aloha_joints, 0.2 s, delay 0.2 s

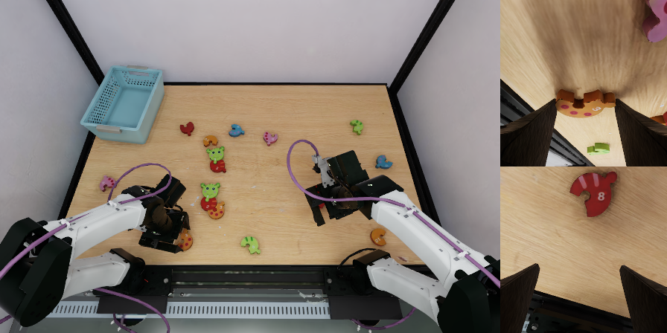R joints 23 61 36 -44 0 0, 180 -230 79, 34 15 -93, 38 -92 0, 88. L joints -29 70 26 -46 1 -107, 121 196 15, 0 -1 -100, 98 -21 0, 62. Camera -119 -3 849, 50 0 -86, 0 -100 0
[-0.513, 1.228, 0.454, -0.796, 0.022, -1.864, 0.70, 0.394, 1.061, 0.628, -0.765, -0.006, -0.002, 0.99]

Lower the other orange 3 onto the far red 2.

[-0.511, 1.125, 0.503, -0.902, 0.021, -1.863, 0.54, 0.394, 1.061, 0.628, -0.765, -0.006, -0.002, 0.99]
